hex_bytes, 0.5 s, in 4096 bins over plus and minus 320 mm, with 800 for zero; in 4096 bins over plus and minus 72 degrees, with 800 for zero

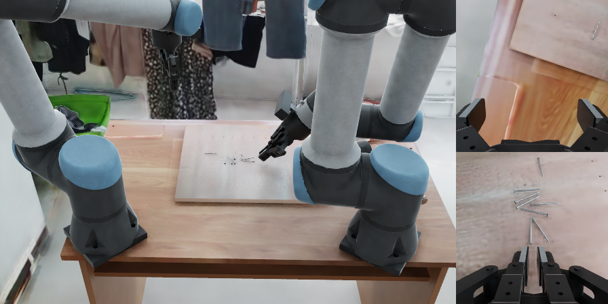R 100 790 1057, -60 79 12, 19 -1 98, 10. L -154 646 1188, 1 100 0, 30 0 -95, 85. Camera 837, 0 60 80, 100 0 0

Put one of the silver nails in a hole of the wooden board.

7FC8017FF800800800E274F77387AC800800800000
